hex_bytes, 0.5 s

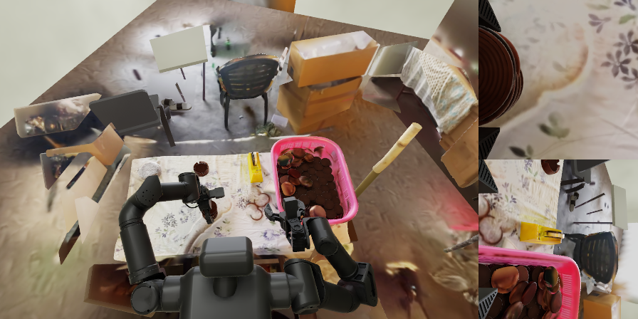R 173 1067 513, -14 57 81, 98 -2 19, 108. L -160 1346 581, 14 99 3, 15 1 -99, 108. Camera 1348, -1 82 57, 100 1 0

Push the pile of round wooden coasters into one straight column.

8008008008008008000007F480179080080181635A
